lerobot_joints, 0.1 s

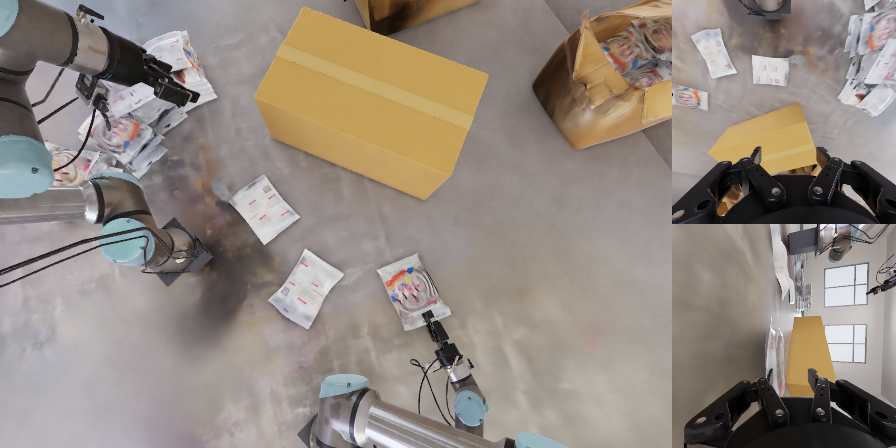R joints 39 -37 123 -109 -32 -70, 457 -375 83, 37 91 -20, 7 19 98, 60. L joints 72 -126 112 -103 -83 -15, 372 441 613, 46 -1 -89, 1 100 -1, 87. Camera 307 -76 1165, 14 14 -98, 70 -71 0
{"right_j1.pos": 38.6, "right_j2.pos": -37.2, "right_j3.pos": 122.6, "right_j4.pos": -108.9, "right_j5.pos": -31.5, "right_j6.pos": -69.8, "right_grip.pos": 68, "left_j1.pos": 72.5, "left_j2.pos": -126.2, "left_j3.pos": 111.8, "left_j4.pos": -102.5, "left_j5.pos": -82.5, "left_j6.pos": -14.8, "left_grip.pos": 99}

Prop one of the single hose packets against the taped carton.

{"right_j1.pos": 40.1, "right_j2.pos": -37.0, "right_j3.pos": 123.3, "right_j4.pos": -110.4, "right_j5.pos": -30.2, "right_j6.pos": -68.7, "right_grip.pos": 69, "left_j1.pos": 72.5, "left_j2.pos": -126.2, "left_j3.pos": 111.8, "left_j4.pos": -102.5, "left_j5.pos": -82.5, "left_j6.pos": -14.8, "left_grip.pos": 100}
